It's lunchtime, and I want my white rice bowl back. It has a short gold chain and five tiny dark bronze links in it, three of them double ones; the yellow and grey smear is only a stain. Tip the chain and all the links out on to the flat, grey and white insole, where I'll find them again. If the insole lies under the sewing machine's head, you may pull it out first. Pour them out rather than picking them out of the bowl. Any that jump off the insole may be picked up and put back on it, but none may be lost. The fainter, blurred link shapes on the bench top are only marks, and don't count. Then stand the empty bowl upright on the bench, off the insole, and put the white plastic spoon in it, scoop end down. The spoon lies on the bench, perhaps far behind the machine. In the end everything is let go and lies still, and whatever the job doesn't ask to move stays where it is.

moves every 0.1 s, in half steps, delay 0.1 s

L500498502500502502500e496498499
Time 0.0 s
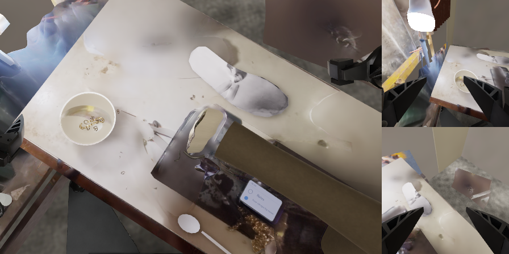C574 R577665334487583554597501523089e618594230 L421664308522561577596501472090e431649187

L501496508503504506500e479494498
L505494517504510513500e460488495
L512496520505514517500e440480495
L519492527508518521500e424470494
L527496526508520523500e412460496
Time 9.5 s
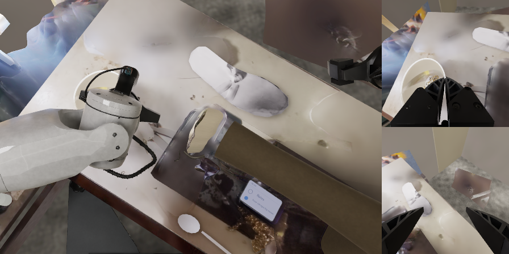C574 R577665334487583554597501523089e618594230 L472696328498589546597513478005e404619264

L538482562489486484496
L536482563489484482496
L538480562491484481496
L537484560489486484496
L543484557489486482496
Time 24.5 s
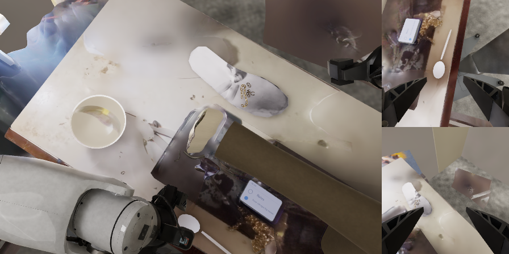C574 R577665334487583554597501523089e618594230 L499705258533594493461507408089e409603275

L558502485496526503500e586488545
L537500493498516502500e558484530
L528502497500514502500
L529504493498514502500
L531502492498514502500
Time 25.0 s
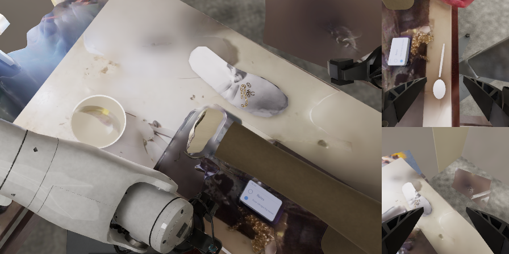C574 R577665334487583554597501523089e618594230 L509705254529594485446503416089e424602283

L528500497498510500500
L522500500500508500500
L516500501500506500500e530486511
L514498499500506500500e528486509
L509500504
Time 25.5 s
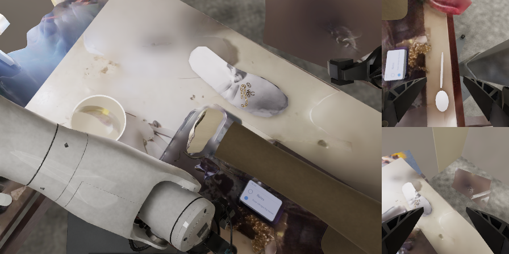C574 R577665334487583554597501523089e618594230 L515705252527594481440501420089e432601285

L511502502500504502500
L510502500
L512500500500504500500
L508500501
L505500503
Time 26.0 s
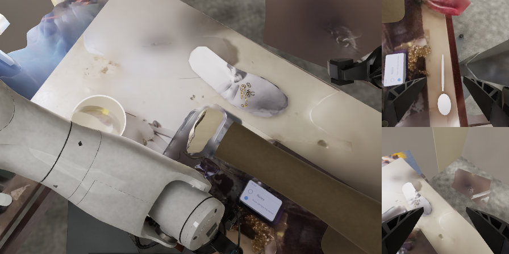C574 R577665334487583554597501523089e618594230 L516706252526594479438500422089e435601286

L503498504
hold
hold
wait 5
L506514497500500500460
L509526494500502500460
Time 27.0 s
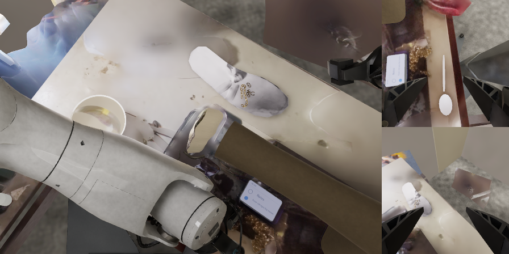C574 R577665334487583554597501523089e618594230 L517706253526594480438501422076e436601286

L510532490498502500460
L508528490498500500476
L506524491500500500488
L504518491
L502514491
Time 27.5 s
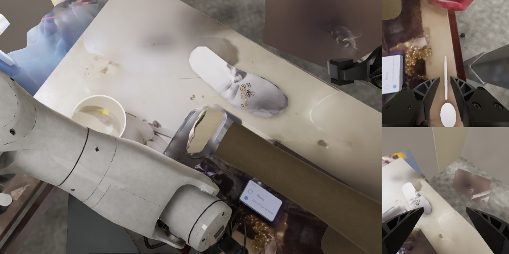C574 R577665334487583554597501523089e618594230 L520712251526594480437501422033e440605285

L503514495
L503514495
L503514493
L503512493
L501512494
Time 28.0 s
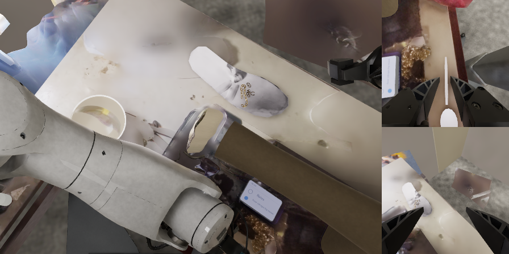C574 R577665334487583554597501523089e618594230 L521714251526594480438501422033e441607285

L499508496
L499504496
L499504496
L497504496
L497504496
L497504496
L497504496
L497504496
L497504496
L497504496
L497504496
L497504496
L497504496
L497504496498500500468
L497504496498500500468
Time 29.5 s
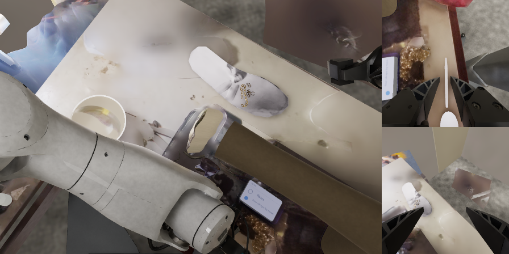C574 R577665334487583554597501523089e618594230 L521715250526594479437500422019e442607285

L498504500500500502482
L498502502
L498502502
L496504503
L499484504
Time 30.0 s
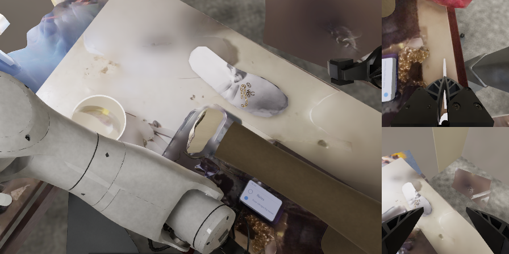C574 R577665334487583554597501523089e618594230 L521715250526594479437500422004e441606285

L499464506
L503434504502500498497
L503416504
L503428504
L503446506
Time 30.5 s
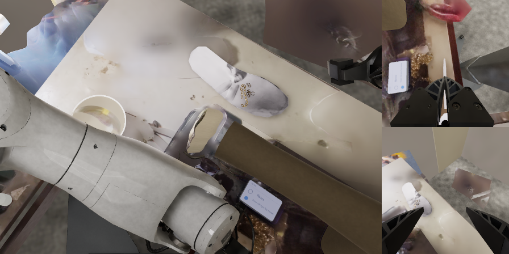C574 R577665334487583554597501523089e618594230 L521703250526594480437501422004e439601286

L500474502e501472506
L500488502e505482503
hold
hold
hold
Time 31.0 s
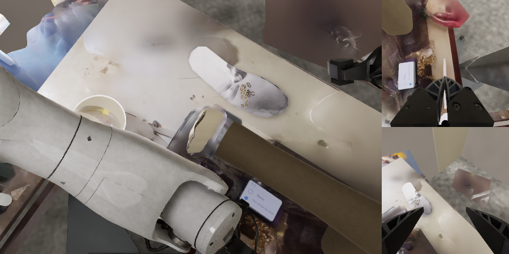C574 R577665334487583554597501523089e618594230 L521698251526594480437501422004e435596287

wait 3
L481496509499494496497
L461492519499486492497
L445490530499482492497
L441488533498480490497
L442488537498480488497
L440490537498478490497
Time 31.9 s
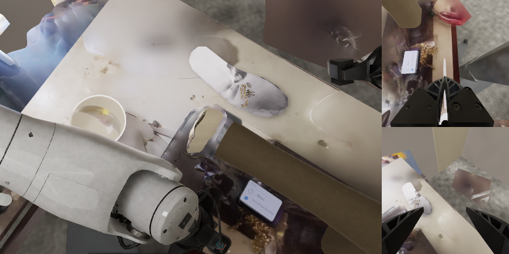C574 R577665334487583554597501523089e618594230 L510695256538591482449504414004e419593282

L442488541500478490497
L444488541498478488497
L445488547498478488497
L446488549498478490497
L450488550498478490497
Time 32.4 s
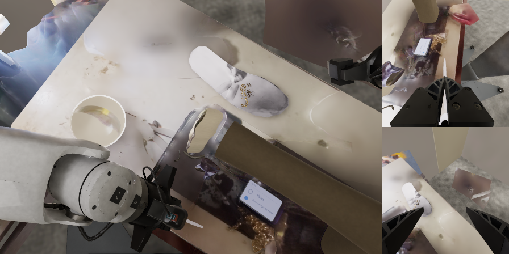C574 R577665334487583554597501523089e618594230 L496692267550586488466507406004e399589271

L452488551500478488497
L454490557500476488497
L456490559498476490497
L461490562498478490497e471492465
L463490564498478488497
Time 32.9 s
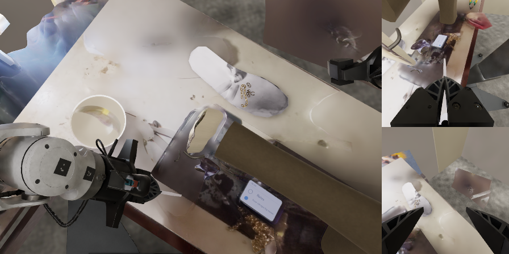C574 R577665334487583554597501523089e618594230 L487688279561579497485508401004e388587260

L465490563498478488497
L469490563498478490497
L473490566498478490497
L475490565498478488497
L477492565498480488497
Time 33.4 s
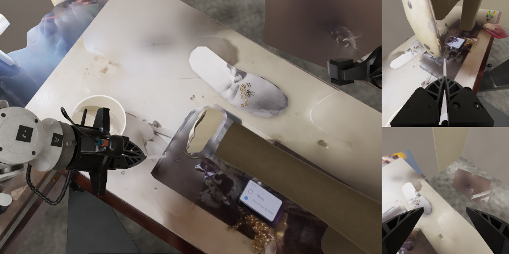C574 R577665334487583554597501523089e618594230 L480685296569572508504506400004e384587254

L479494563498480490497
L479494563498480490497
L481494560498480490497
L486498537499488494497
L491498530499490494497
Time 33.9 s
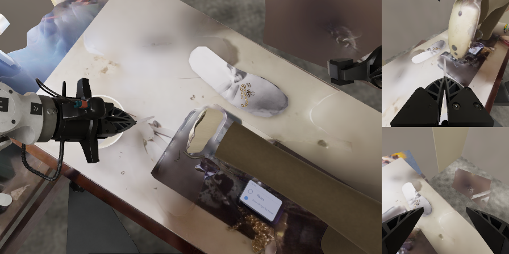C574 R577665334487583554597501523089e618594230 L476682310573566518520504402004e384588254

L492498534497490494497
L490498534497490494497
L492498524499492496497
L493500518499494496497
L495500517499494496497
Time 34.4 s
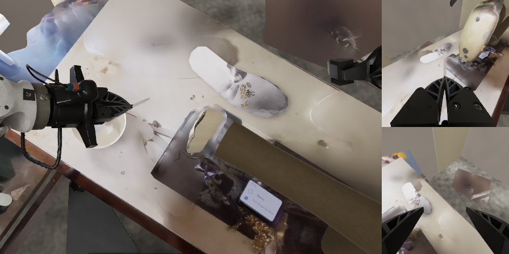C574 R577665334487583554597501523089e618594230 L474681317575563523528502404004e385589255

L495502515
L496502513500496498497
L498500511
L498502509498496498497
L498500511
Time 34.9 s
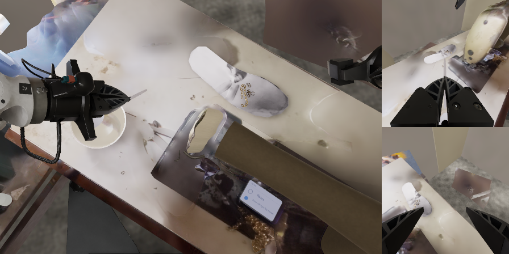C574 R577665334487583554597501523089e618594230 L473680320575561525531501405004e385589255

L496502511500496498497
L497502507
L498504500
hold
hold
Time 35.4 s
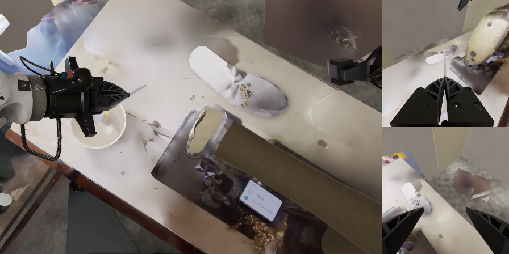C574 R577665334487583554597501523089e618594230 L473681321575561526532500405004e386590256

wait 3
L500520500
L500540500
L501550494
L499548492
L499538494
L501528496
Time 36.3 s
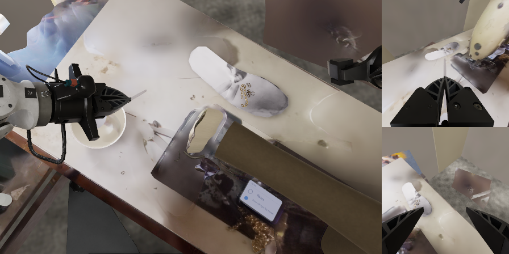C574 R577665334487583554597501523089e618594230 L473690322575560527533500406004e388594259

L501522496
L501520496
L499518496
L501516496
L501514496
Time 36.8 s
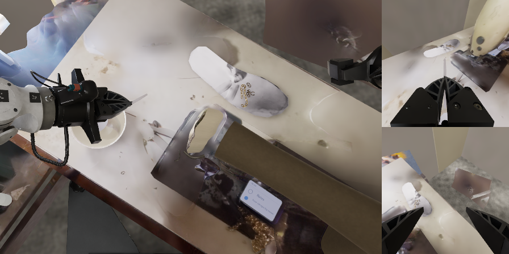C574 R577665334487583554597501523089e618594230 L473694322575560527533500406004e389596260

L501514496
L499514496
L500512498
L502506498
L502502498
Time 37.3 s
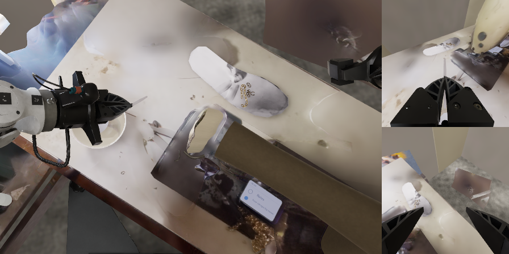C574 R577665334487583554597501523089e618594230 L472696322575561526533500406004e390597261

hold
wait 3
L502500498500502502540
L500500498500500500540
L500498500500500500540
L498498500500500500540
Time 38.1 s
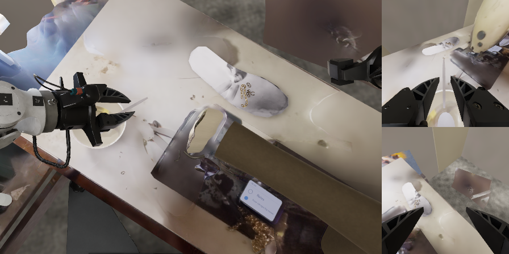C574 R577665334487583554597501523089e618594230 L473696321575561526532500405047e389596260

L481478495500500500540
L463458488500500500528
L447426485500498500511
L442406482
L454410492
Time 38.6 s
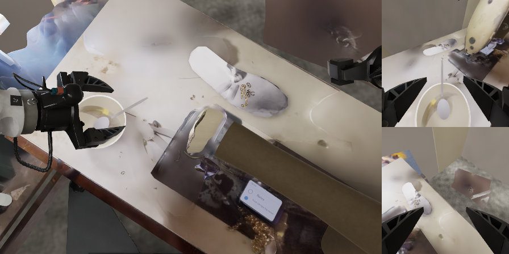C574 R577665334487583554597501523089e618594230 L464684316575562524532498405089e384591252

L467428496
L485460497
L492484503
hold
hold
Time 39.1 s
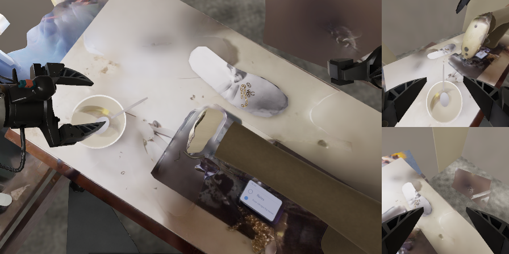C574 R577665334487583554597501523089e618594230 L460675316575561526533499406089e379587243

hold
hold
hold
hold
hold
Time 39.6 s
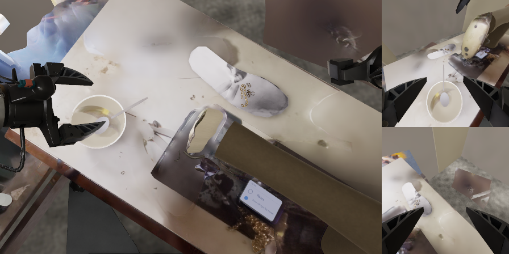C574 R577665334487583554597501523089e618594230 L460675316575561526533500406089e379587243

hold
hold
hold
hold
hold
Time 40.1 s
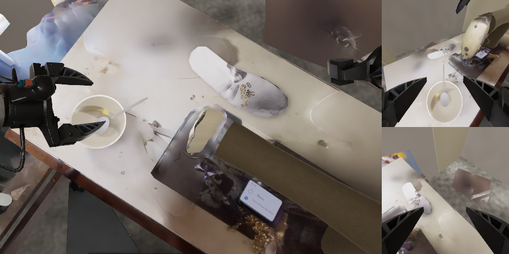C574 R577665334487583554597501523089e618594230 L460675316575561526533500406089e379587243

done
